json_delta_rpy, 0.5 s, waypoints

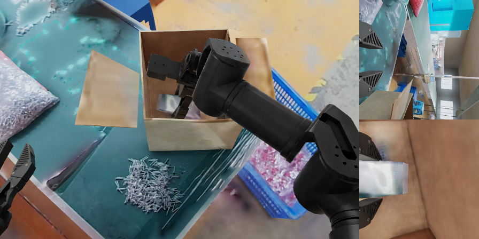R 592 -8 50, 7 25 -97, 99 -13 4, 64. L 385 327 238, 98 -16 -15, -16 -99 2, 40. Camera 164 -3 863, 43 -1 -90, 1 -100 2

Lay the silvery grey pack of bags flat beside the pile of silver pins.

{"right": {"position": {"x": -52.8, "y": -16.0, "z": 194.4}, "rotation": {"roll": 22.5, "pitch": -0.9, "yaw": 0.1}, "grip": 0.42}, "left": {"position": {"x": 0.0, "y": 0.1, "z": 0.0}}}
